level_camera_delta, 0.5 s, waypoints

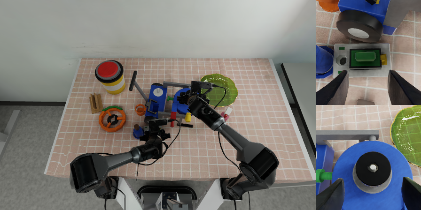R 148 732 431, 6 77 63, 99 3 -12, 67. L -32 844 287, -4 83 56, 100 -2 9, 45. Camera 947, -2 88 47, 100 2 0

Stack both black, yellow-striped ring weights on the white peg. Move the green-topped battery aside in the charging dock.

R500500500500500500501 L497497512501497502501
